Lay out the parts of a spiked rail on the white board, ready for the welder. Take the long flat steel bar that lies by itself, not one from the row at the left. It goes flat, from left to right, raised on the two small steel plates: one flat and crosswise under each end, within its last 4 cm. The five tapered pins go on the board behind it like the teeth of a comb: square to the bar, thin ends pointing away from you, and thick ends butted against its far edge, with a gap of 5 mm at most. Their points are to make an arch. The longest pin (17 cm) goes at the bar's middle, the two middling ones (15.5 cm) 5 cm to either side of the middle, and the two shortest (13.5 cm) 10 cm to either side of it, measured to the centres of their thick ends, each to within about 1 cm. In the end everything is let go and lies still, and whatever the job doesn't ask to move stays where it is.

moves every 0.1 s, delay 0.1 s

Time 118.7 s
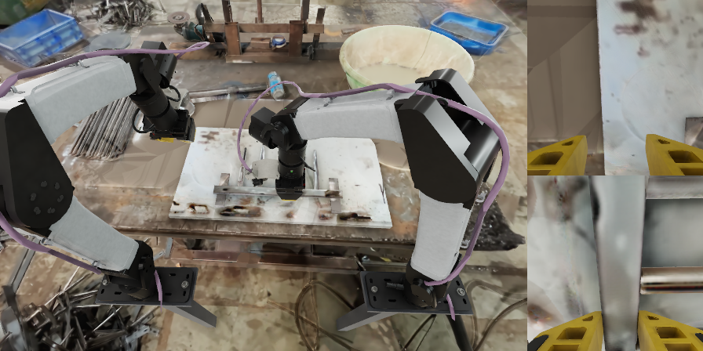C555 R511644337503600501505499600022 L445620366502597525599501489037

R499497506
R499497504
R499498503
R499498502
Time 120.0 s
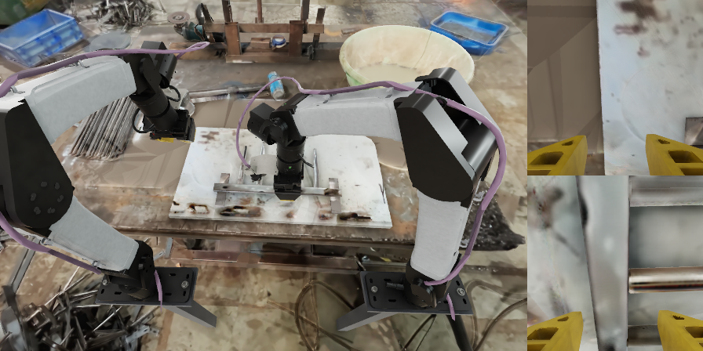C555 R510642340503600504506495600049 L445620366502597525599501489037

R501501495
R501502495
R499486498502500504500
R497470500506500507500
R499453500508500511500
R502441498508500514500
R511446494504499515500
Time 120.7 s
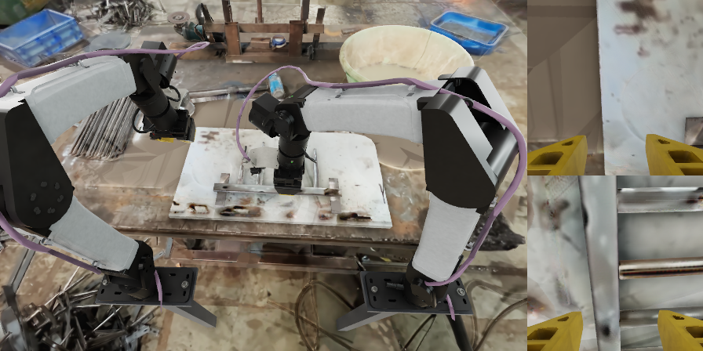C555 R509634341496599511506490599050 L445620366502597525599501489037

R519455490499499515500
R525465486497497515500
R526471483495495516500
R524474480495494517500
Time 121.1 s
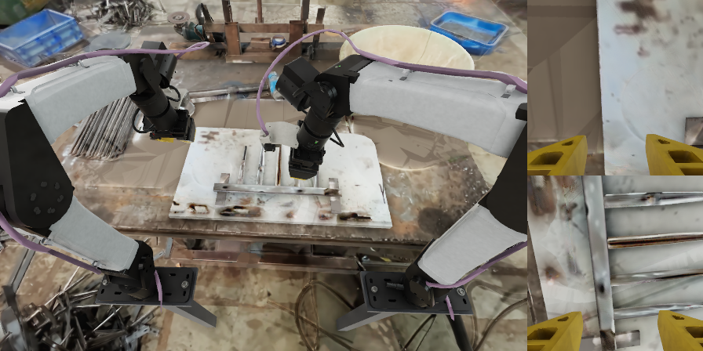C555 R516618341480597515511487599050 L445620366502597524599501489037

R522474481496493519500
R519475481496493519500
R518476481496493519500
R514479482496493517500
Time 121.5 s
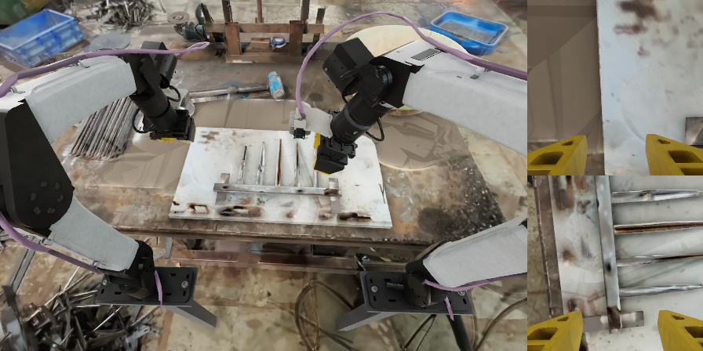C555 R526609338463592513513491599050 L445620366502597524599501489037

R511482481496493516500
R506487482497493513500
R503491484497493510500
R500495487498494507500
